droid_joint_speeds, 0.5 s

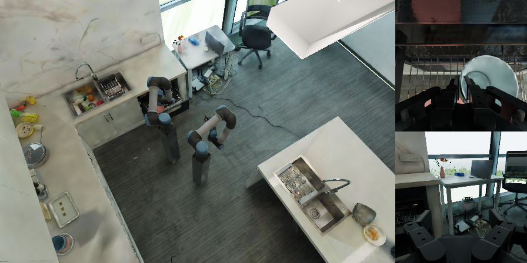R joints -189 -10 123 -280 -33 -11, 467 20 82, 66 74 -13, 74 -67 0, 85. L joints -141 -14 102 -201 -76 -30, 349 787 -173, 14 43 -89, 95 -31 0, 8. Camera -773 -823 2602, 35 28 -89, 65 -76 1

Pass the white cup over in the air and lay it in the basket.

[0.00, 0.00, 0.00, 0.00, 0.00, 0.00, 0.00, 0.01, 0.14, -0.14, 0.00, 0.00, 0.01, 1.00]
